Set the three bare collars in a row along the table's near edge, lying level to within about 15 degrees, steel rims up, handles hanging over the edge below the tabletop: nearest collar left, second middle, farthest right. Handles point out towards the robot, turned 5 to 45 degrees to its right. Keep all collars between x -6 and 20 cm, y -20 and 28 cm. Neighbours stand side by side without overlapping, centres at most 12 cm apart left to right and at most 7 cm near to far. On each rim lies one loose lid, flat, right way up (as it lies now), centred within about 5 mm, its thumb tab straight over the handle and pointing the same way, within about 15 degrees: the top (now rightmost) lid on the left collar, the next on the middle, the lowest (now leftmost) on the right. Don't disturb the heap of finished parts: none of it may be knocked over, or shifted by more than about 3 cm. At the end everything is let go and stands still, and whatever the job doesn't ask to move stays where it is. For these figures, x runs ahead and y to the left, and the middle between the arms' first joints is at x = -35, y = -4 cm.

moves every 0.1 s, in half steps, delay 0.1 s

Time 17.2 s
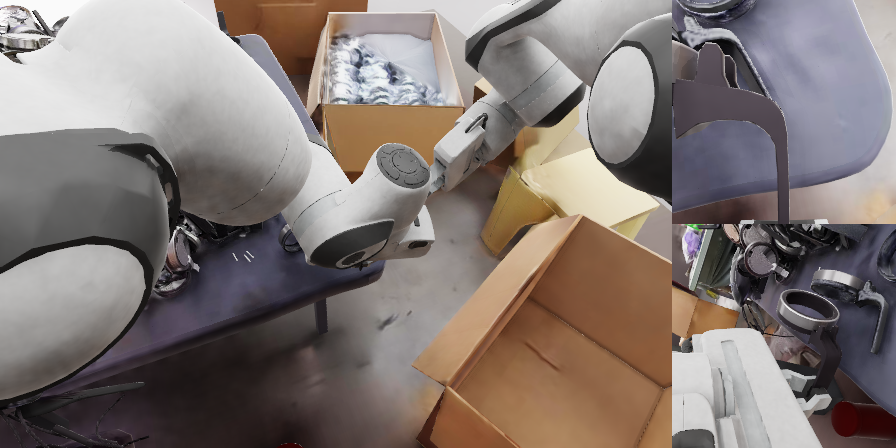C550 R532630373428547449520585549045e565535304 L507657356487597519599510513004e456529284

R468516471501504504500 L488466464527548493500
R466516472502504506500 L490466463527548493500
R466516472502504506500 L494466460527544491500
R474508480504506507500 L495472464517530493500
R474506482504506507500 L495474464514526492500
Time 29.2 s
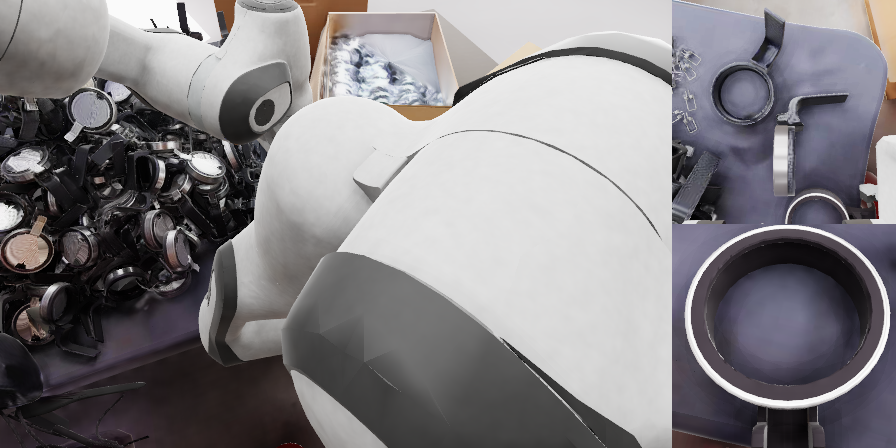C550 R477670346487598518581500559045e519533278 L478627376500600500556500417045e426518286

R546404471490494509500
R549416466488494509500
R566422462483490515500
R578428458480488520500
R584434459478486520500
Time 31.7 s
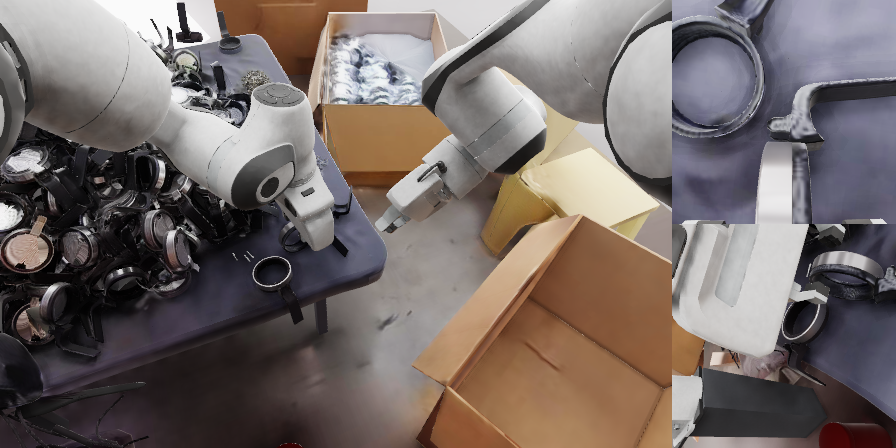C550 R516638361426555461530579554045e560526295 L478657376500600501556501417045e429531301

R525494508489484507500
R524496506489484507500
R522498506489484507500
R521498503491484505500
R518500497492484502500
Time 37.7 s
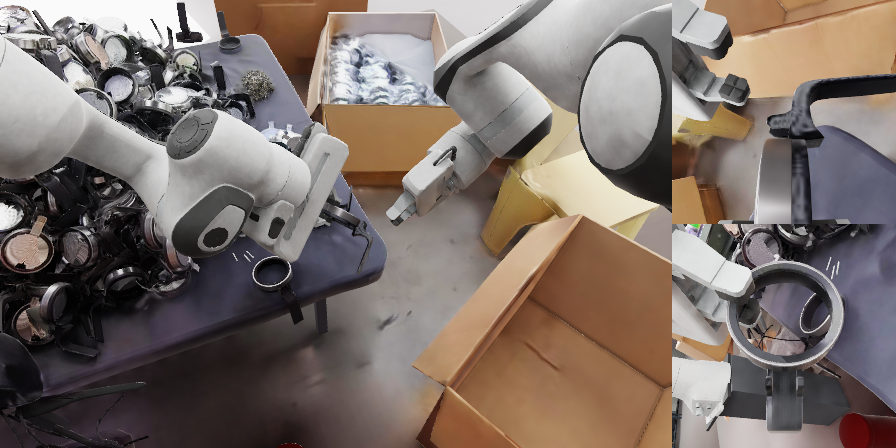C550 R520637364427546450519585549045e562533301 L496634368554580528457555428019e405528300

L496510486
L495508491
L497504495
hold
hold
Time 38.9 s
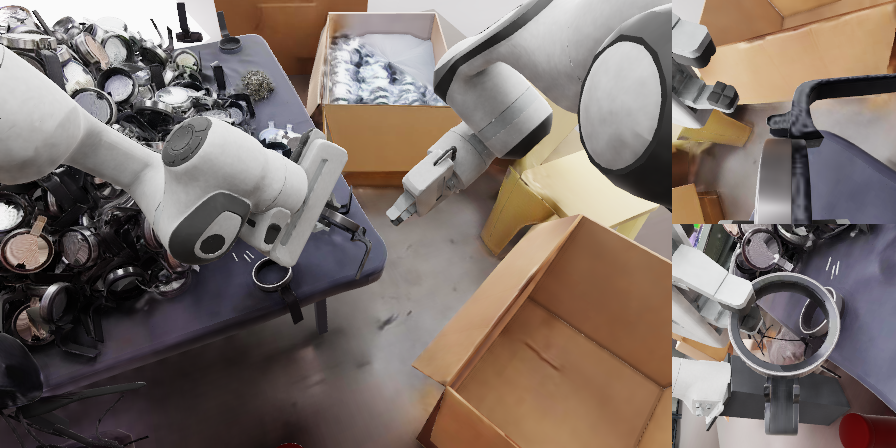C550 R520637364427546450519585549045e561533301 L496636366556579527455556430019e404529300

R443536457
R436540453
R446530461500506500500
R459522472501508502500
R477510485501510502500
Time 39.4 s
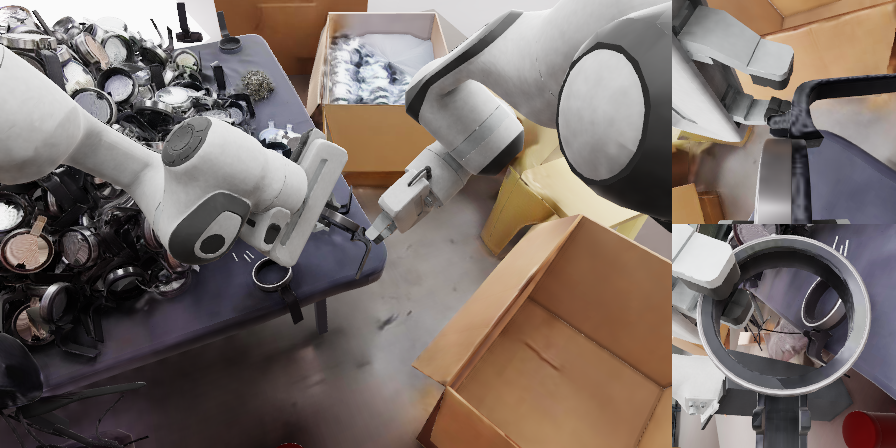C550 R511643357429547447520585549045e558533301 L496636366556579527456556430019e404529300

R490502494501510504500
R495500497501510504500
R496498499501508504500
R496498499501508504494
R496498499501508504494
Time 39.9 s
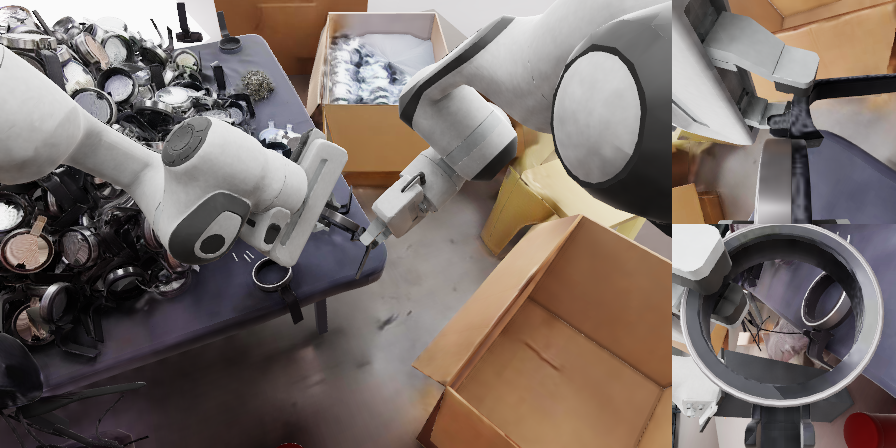C550 R510644356429548448521585549042e557533301 L496636366556579527456556430019e404529300

R497498497501506504487
R499496496501504504487
R499496496502502501487
R501498498502500501488
R501498498502500501494
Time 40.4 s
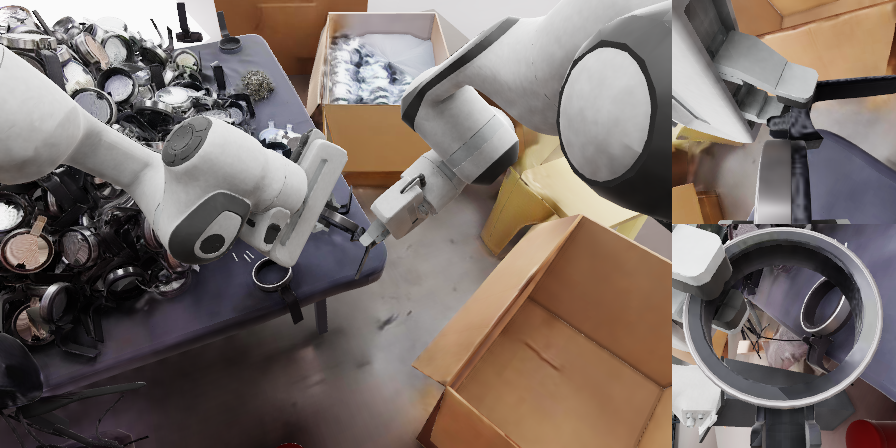C550 R509644356427547450522585548021e557532300 L496636366555579527455555430019e404529300

R499498498502500501494
R500498500501500502494 L501500502501498502527
R500498500501498502504 L499500502501498502527
L501500502501498502518
hold
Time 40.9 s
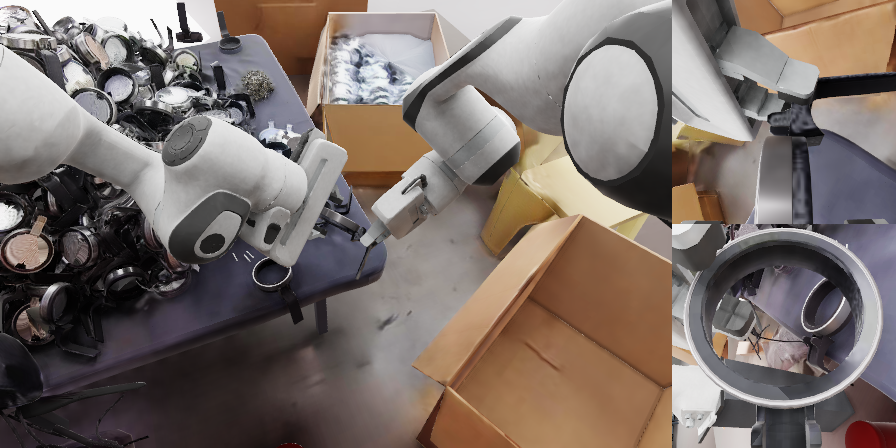C550 R509643356427547451522585549020e558532300 L496636366555579527455555430047e404529300

hold
L503498497
L483472492
L465448486500496500500
L460450484
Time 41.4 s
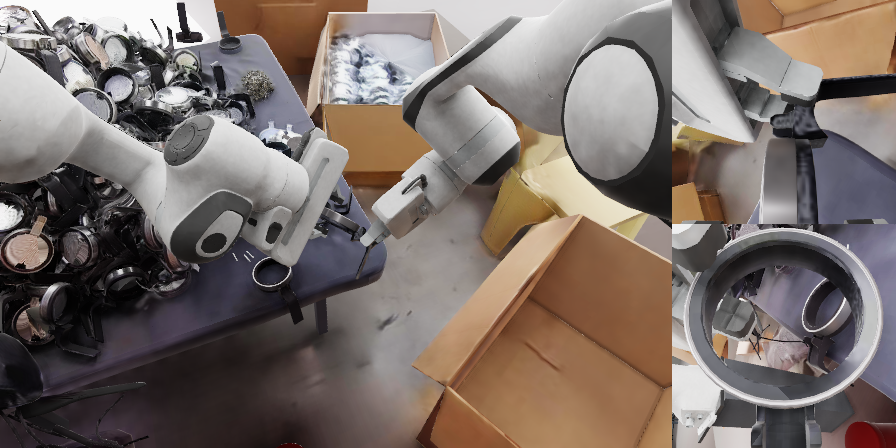C550 R509643356426547451521585549020e558532300 L496634366555579527456555430046e404529300

L458460497496486499500
L461476510493476498500
R491510498507508488500 L474486528488464495500
R482520496514516474500 L485490543486456493500
R473526493519524464500 L492492556485450492531
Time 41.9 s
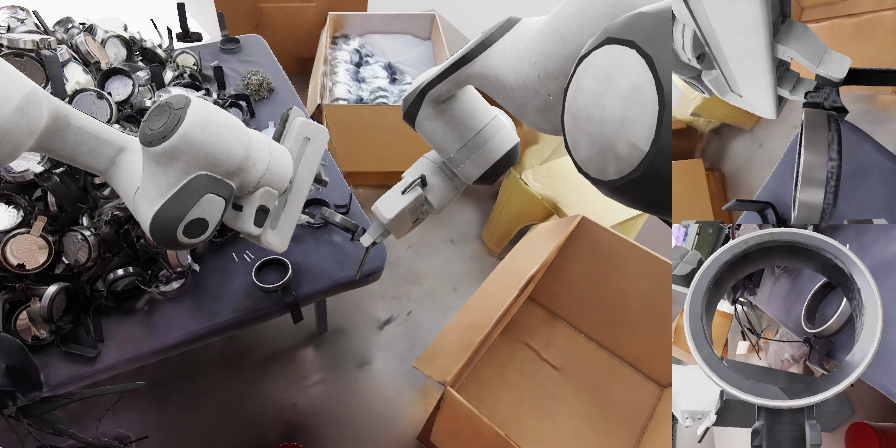C550 R509644357427549452523584550020e557531299 L490628369553579532468553422046e401525295

R465524485522528457500 L497490565487450491531
R463520479523528455500 L500490568487448491517
R467518476523530455500 L498490569487448489500
R471518477523532455500 L495494568485448490500
R476520480524532456500 L495498566485448490500
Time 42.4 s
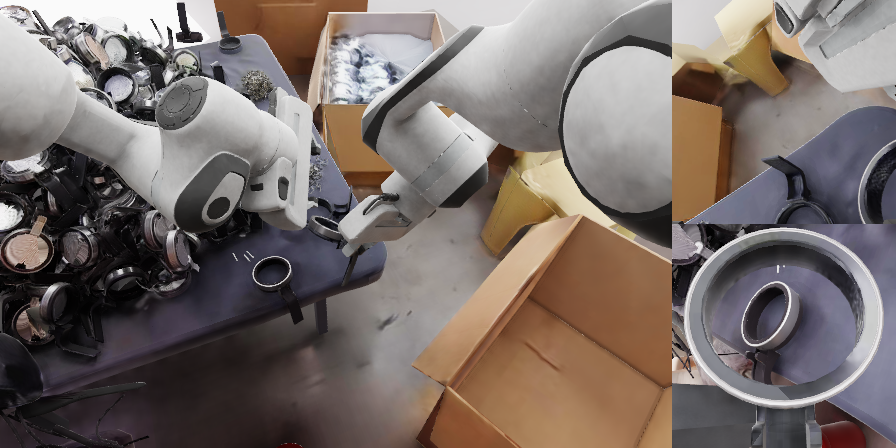C550 R503650356436572472550566555020e551526292 L489627382545579541499546411077e412523294

R478522481524532456500 L493502566483450490500
R479522483522530457500 L493506566481450493500
R477522483522530457500 L493510566481450493500
R476520486524530458500 L492512564481448493500
R477520485526530458500 L492518562481448491500
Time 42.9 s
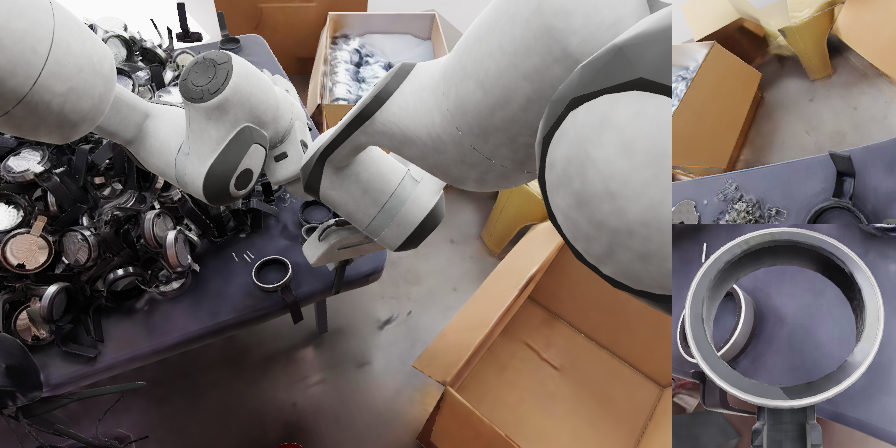C550 R498655354455589493575541551020e543523285 L488624395535581548533537413077e423524294

R478522487525528456500 L494524562479450491500
R481526491524526456500 L492534562479450491500
R482532496524524458500 L492544564479450491500
R486540502521520463500 L495556568479450491500
R487546506518516468500 L498566569479450491500e563558543
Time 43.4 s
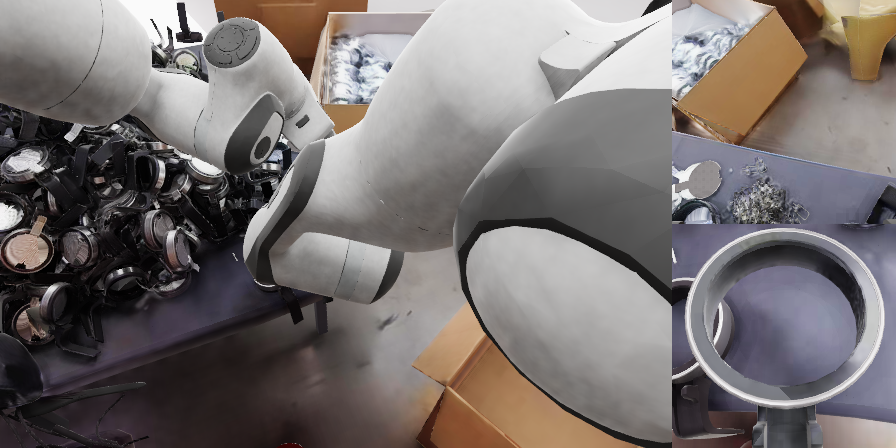C550 R493658350479597511590515540020e533524279 L486622406524584550563526427077e432525294

R492552510517510477500 L498574571481450491500e562566548
R496552516514506484500 L498578571481450493500
R497554521511502489500 L498582569481450493500
R498554525509502494500 L496584569480450493500
R492540525507500496500 L494586570480450493500
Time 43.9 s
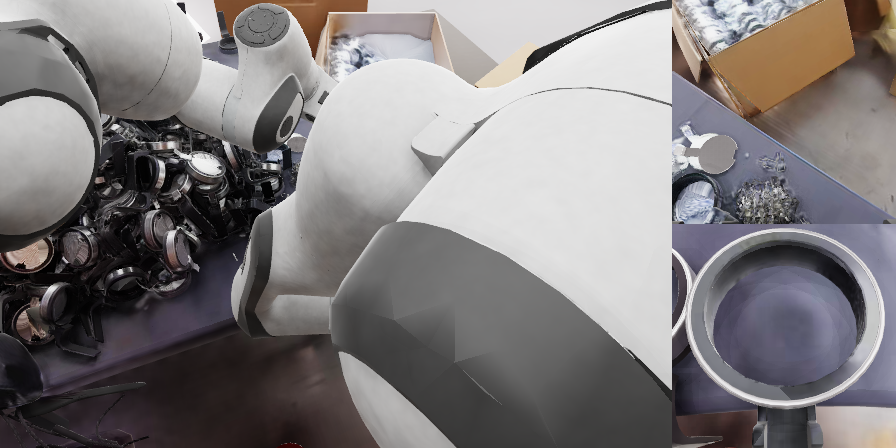C550 R493666348491598517593502535020e523529276 L486626416514587547586513451077e441532298

R489528522506500498500 L493588568480450495500
R489516522506500498500 L495578551487466497500
R487510520508500498500 L496578549487470497500
R488508518508500498500 L493576543487470497500
R488508518508500498500 L490574542485470498500
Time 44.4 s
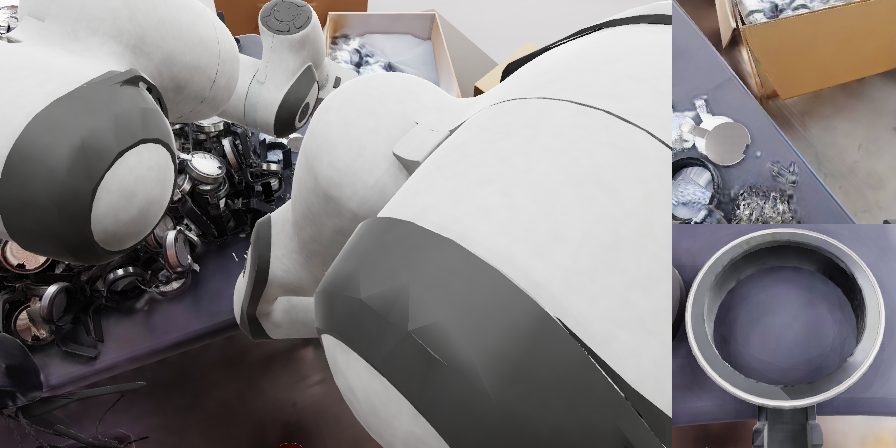C550 R493669349492598518594501535020e521532278 L486632425506591542597505475077e447541303

R489510513 L490566534489478499500
R492510508 L491564529490482501500
R495508503 L490564525490484501500
R498504501 L487564522490484501500
L488564524490484501500
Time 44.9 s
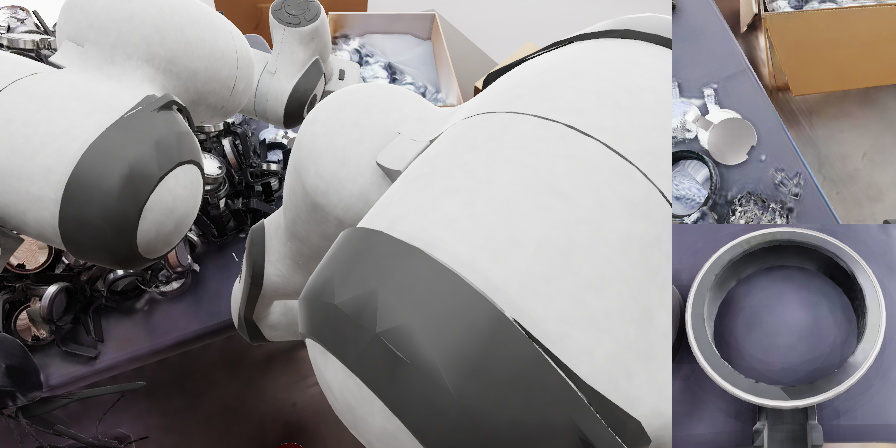C550 R492670351493598521594500535021e520533279 L486635429503592538599501489077e449547307

L487566522490484501500
L487566522490484501500
L489564520492488500500
L488560516494492502500
L486556510494496502500
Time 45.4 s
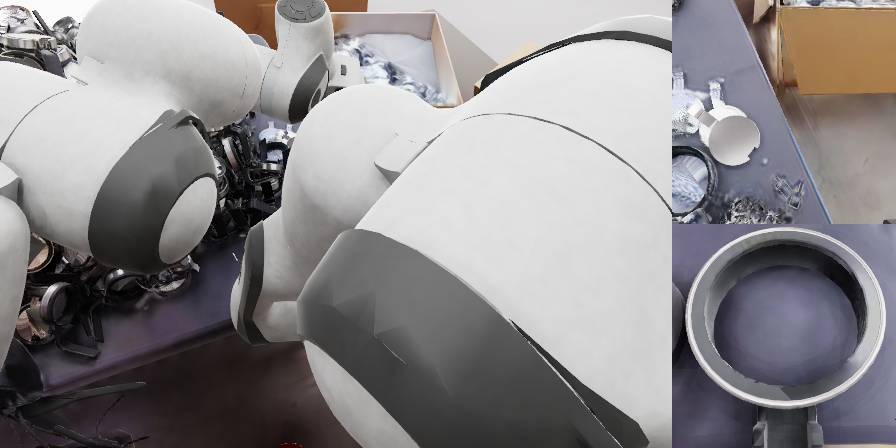C550 R491670351493598521594500535021e519534279 L486637432501593536600499499077e450552309

L485554506495498503500
L485552504493498504500
L484552502493498504500
L486546504
L493534504
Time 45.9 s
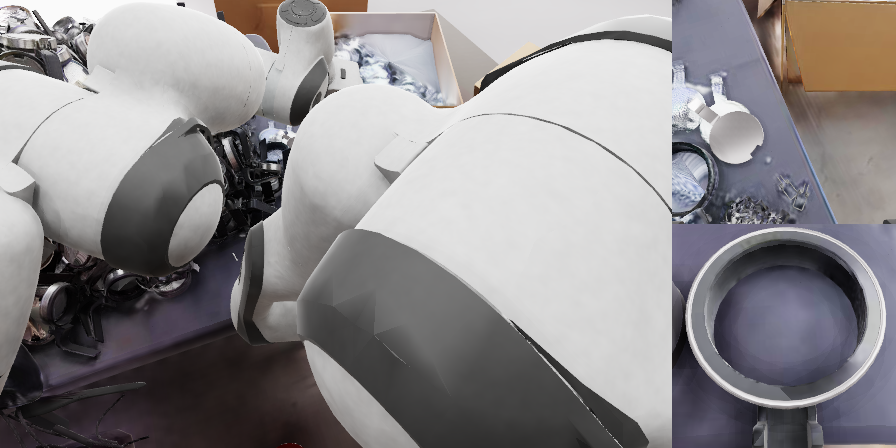C550 R491670351493598521594500535021e519534279 L485641433500594534600500500077e451554310

L497516505
L499500504
L499492502
L498490499
L497494497
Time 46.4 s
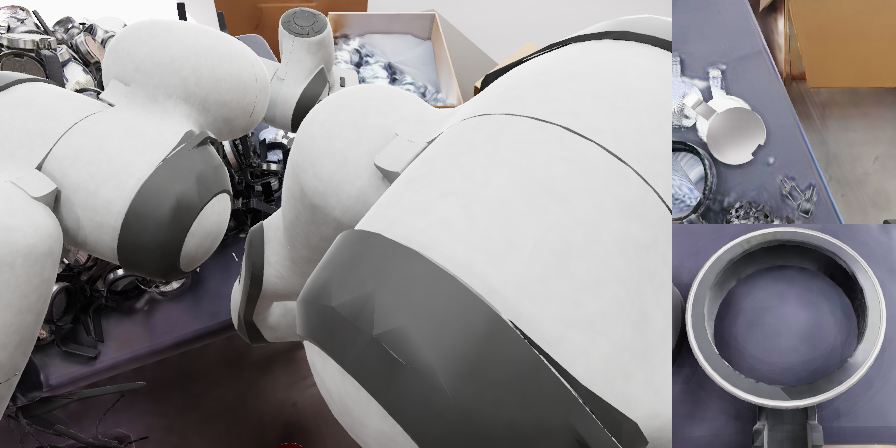C550 R492670352493597521594500535021e519534279 L485644434499594534600501501077e451557311

L498498494
L498498492
L500498494
L500498494
L500498494
L500498494
L498498494
L498498494
L497498495
L497498495
L497498497
hold
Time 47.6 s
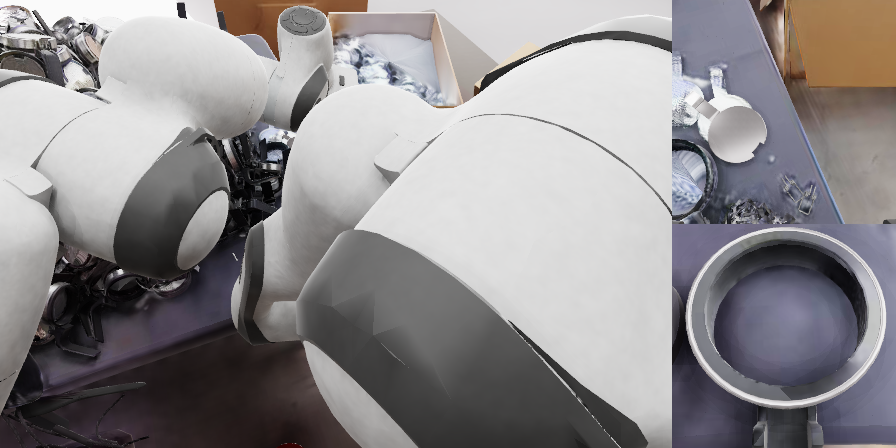C550 R492670352493598521594499535021e519534279 L485644433499594533600500501077e451557311

hold
hold
hold
hold
R499500498498500501525
R499500498498500501525
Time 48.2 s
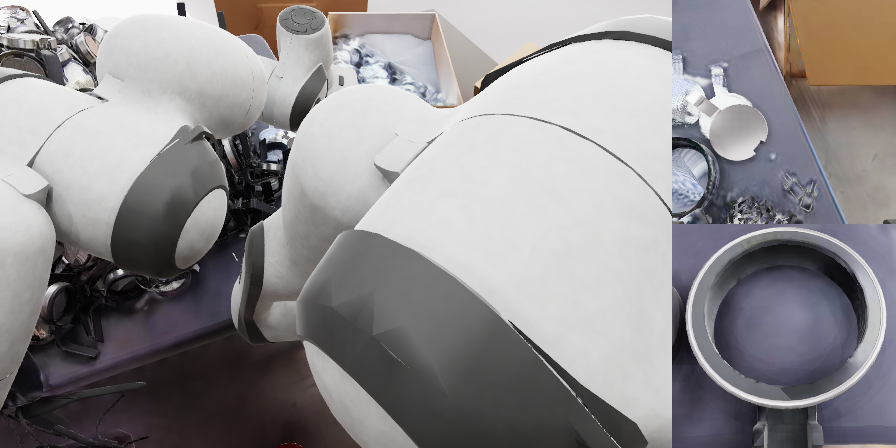C550 R492670351493598521594500535025e519534279 L485644433499594533600501500077e451556311

R498498501500500500516
R495492505
R493490506
R493490506
R494462500
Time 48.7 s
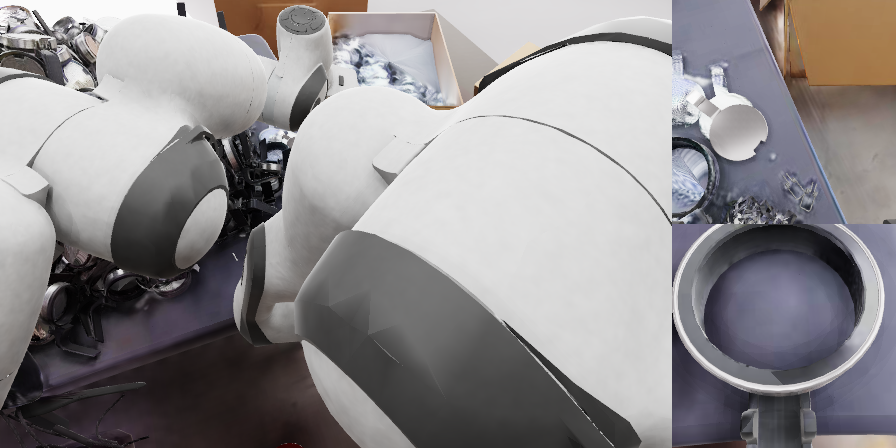C550 R493671351494598519594499535045e519533279 L485644433499594533600501500077e451556311

R498436492501498504500
R508420490496492507500
R520414480489484511500
R539424481481474515500 L481512522508504514500
R555434487476464519500 L459524540516506529500
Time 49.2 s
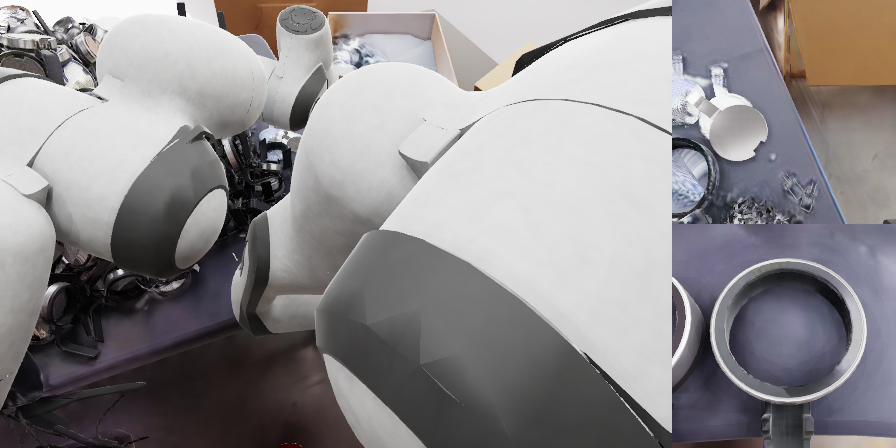C550 R492663351491598518592501538045e523529276 L484644433499594533600501500077e451557311

R561444494473458522500 L441536559522508542500
R562450498472456526500 L438544570526508551500
R556452500472456528500 L444548577529508552500
R546454500475456530500 L453548579531506554500
R533456506479458530500 L462548576532506549500
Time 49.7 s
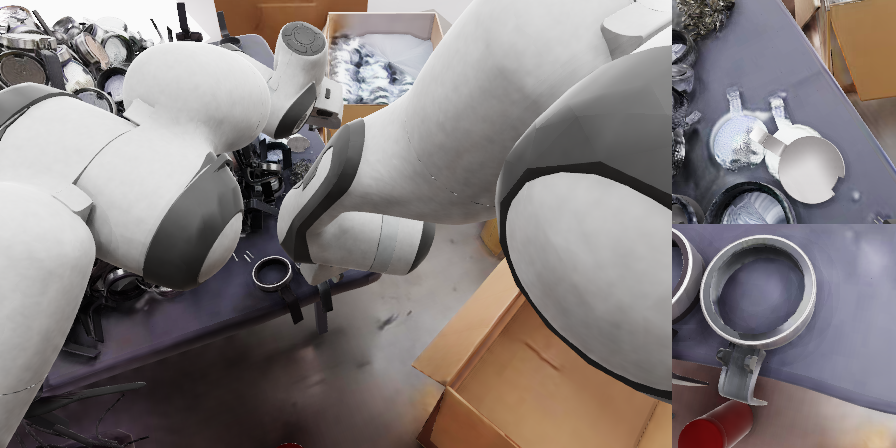C550 R505656352480598496579519558045e539522280 L471648441480588543597524496077e452564313

R524458514484460531500 L470546572531506546500
R518464522490462534500 L488546557524506535500
R518468528495464536500 L504548545519504524500
R514472538502466539500 L517540531514502515500
R512476544506468540500 L518532522513500509500
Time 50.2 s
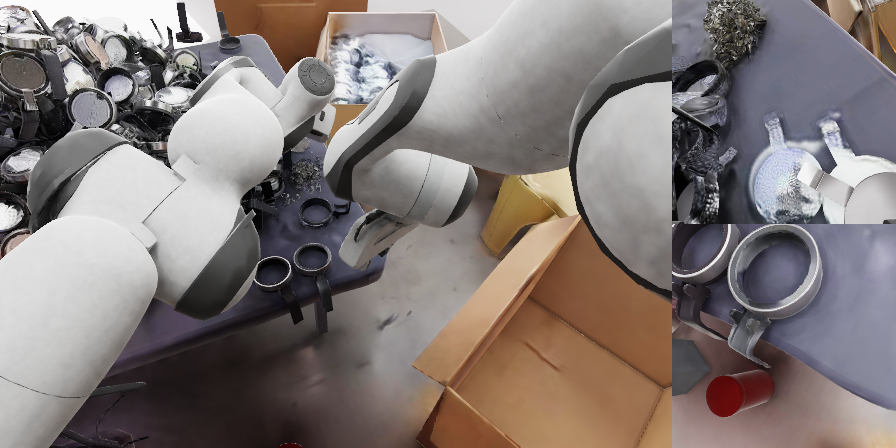C550 R513651354469593480559536573045e547520283 L464658450464577553590544496077e454580316

R508482554513470542500 L515522517510500508500
R503490559516472543500 L509516512510498506500
R500498568523476546500 L509508510508498506500
R497502575527478547500 L509504510508498506500
R495506582531480548500 L509500510508498506500
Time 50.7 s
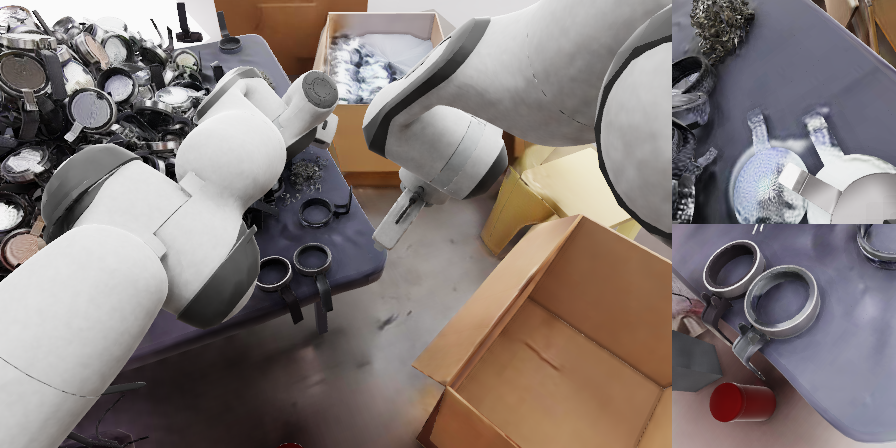C550 R518647364452585481534539586045e553522288 L464662451464576554589545496077e453586317

R496506586534482549500 L509500510508498506500
R495504588534482551500 L509500510508498506500
R495504590536484550500 L509502510508498506500
R496502592536484550500 L508502508507498504500
R496502594538484550500 L508502506505498503500
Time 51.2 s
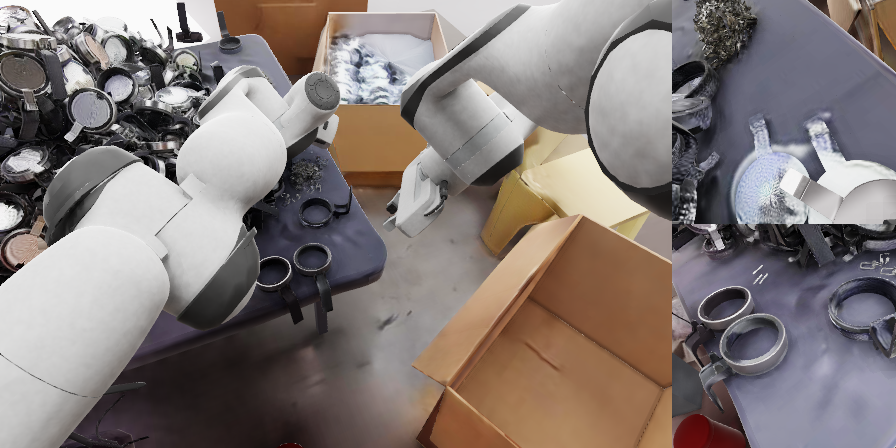C550 R521648375435575488517529594045e558527295 L465662452463575555588547497077e453587317

R495500590536486548500 L505500503
R494500585535488545500
R491498575531490539500 L500496500
R488496557523494531500 L498496499
R487494551520496528500
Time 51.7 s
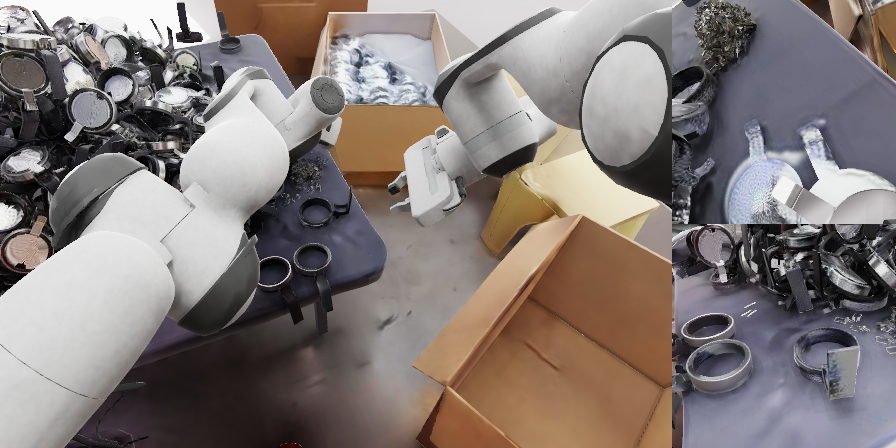C550 R523649387421561493502515599045e563535304 L466662452462573556588548498077e453589317

R486490547519498526500
R487488545519498526500
R489490544519498526500
R493490543519500526500
R493490543519500526500
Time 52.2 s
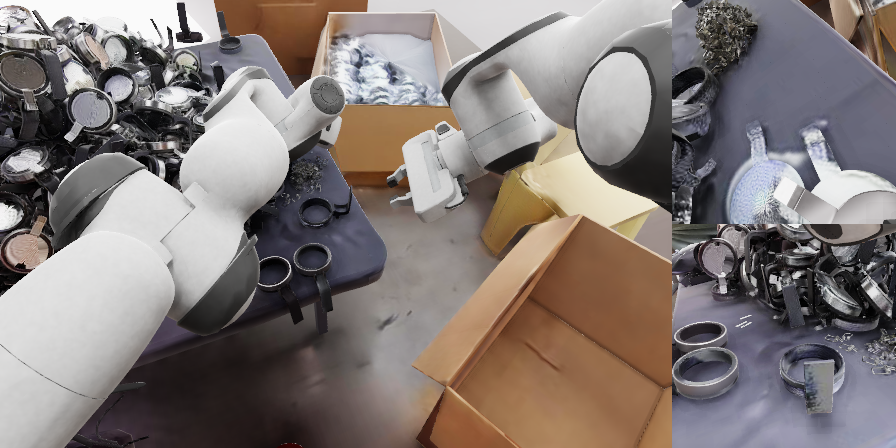C550 R523649391417555493497509600045e566539307 L466662453461573556588548498077e453589317

R493490543519500524500
R491490537516502521500
R490490532513502517500
R488488526512504515500
R488486524510504516500
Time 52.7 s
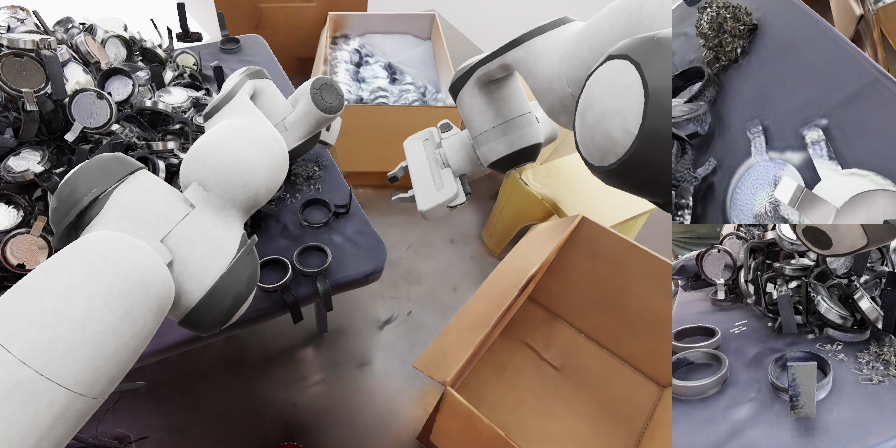C550 R523650394414551493495505600045e567542309 L465662452461573556588548498077e453589317

R489486522510504516500
R490486523510504514500 L502496499
R494490518509502512500 L504496499
R497496513506502507500 L504498499
R498498507
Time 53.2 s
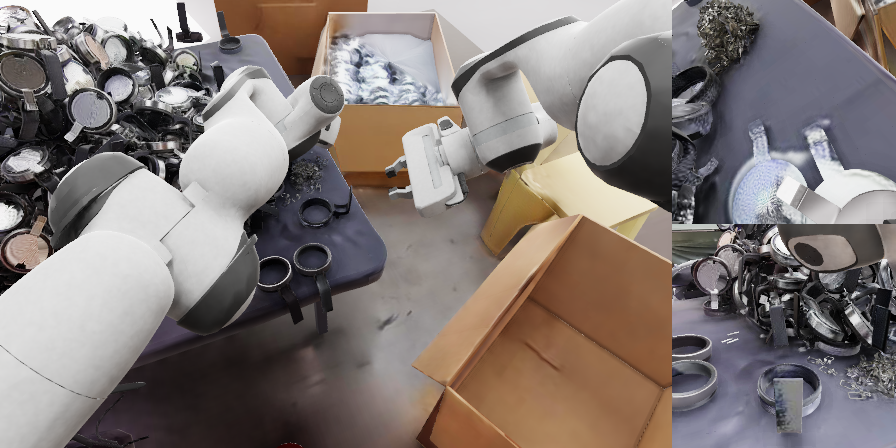C550 R522648396411546496496501600045e568543310 L465662453461573556588548499077e453589317

hold
hold
hold
hold
hold
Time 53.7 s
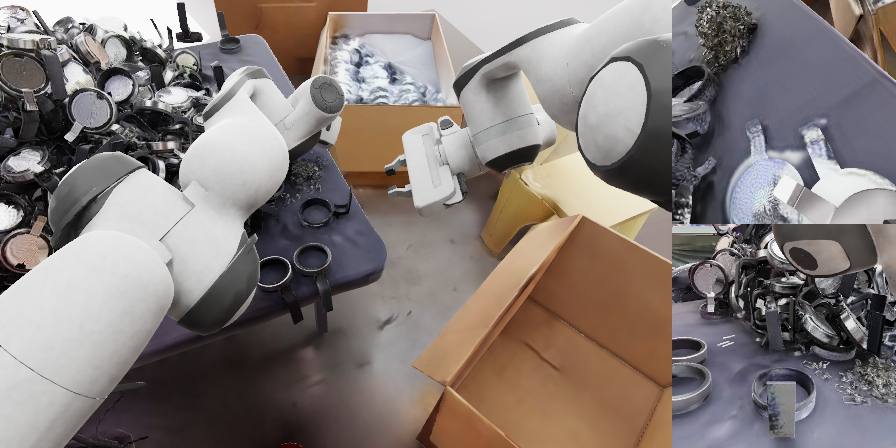C550 R522648397411545497497500600045e569544310 L466662452462573556588547498077e453589317

hold
R485506498500500515500 L501502498
R468514498499500527500 L505504495
R458522497498500540500 L509506494
R454532500498502546500 L510506491
R455534504498502546500 L509508494
R456534507500502546500 L507508494
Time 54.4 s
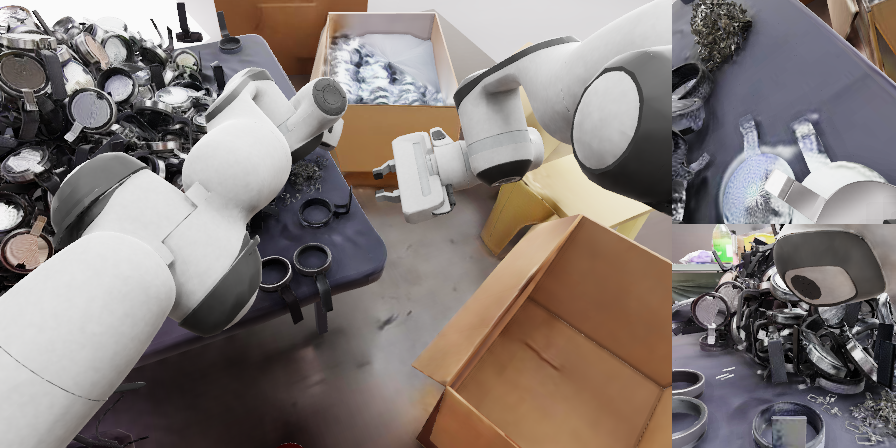C550 R515649396404527497497500600045e571549313 L467663451462574556588548498077e454588317

R455526508500500537500 L503508495
R451520509500500531500 L499510498
R453512509499500519500 L498510499
R454504506501500510500 L498512501
R464500504 L498510501
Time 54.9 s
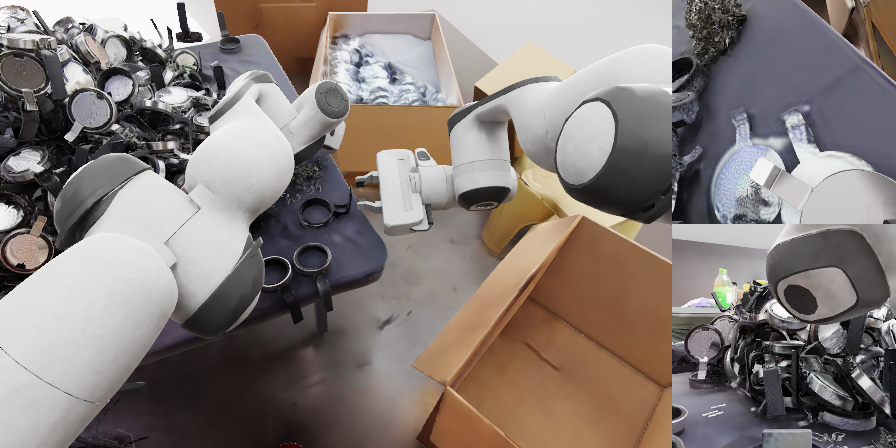C550 R506654396400506498498500600045e573561318 L468664450461574555588548498077e454588316

R474498503 L498510501
R484502502 L498510501
R488506503 L498510501
R492508502 L498510501
R492508500 L498510501
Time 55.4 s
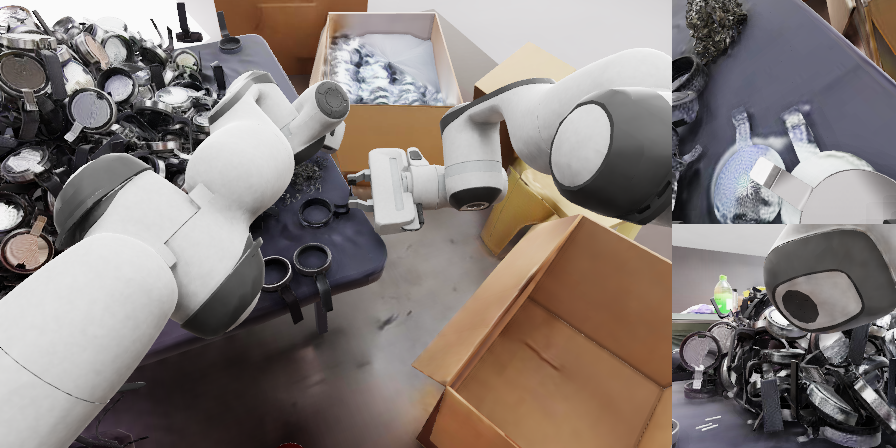C550 R503653396400504498498499600045e573562319 L468664450461574555588547498077e454588316

R492508500 L498510501
R492508500 L498510501
R494508500499500496494 L498510501
R494506502499500496494 L498510501
R499504502499500498487 L498510501
